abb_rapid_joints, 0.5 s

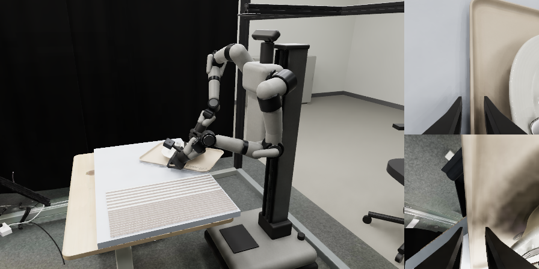R joints -49 79 -105 -126 -63 31 -32, 266 -244 19, 43 -7 -90, 63 74 24, 24. L joints 20 5 -23 -125 -16 56 -33, 439 -47 22, 49 -63 -60, -63 -73 26, 23. Camera 709 1176 627, -31 -89 -34, -94 33 0
T_ROB_R: MoveAbsJ [-49.3,78.8,-105.0,-125.6,-63.0,31.1,-32.0], vmax, fine, tool0;
T_ROB_R: g_MoveTo 23.7;
T_ROB_L: MoveAbsJ [19.9,5.5,-23.5,-124.9,-15.6,56.4,-33.0], vmax, fine, tool0;
T_ROB_L: g_MoveTo 22.9;

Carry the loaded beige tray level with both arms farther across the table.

T_ROB_R: MoveAbsJ [-49.3,78.8,-104.9,-125.5,-62.9,31.1,-31.9], vmax, fine, tool0;
T_ROB_R: g_MoveTo 0.0;
T_ROB_L: MoveAbsJ [19.8,5.5,-23.7,-124.9,-15.9,56.7,-32.7], vmax, fine, tool0;
T_ROB_L: g_MoveTo 0.0;
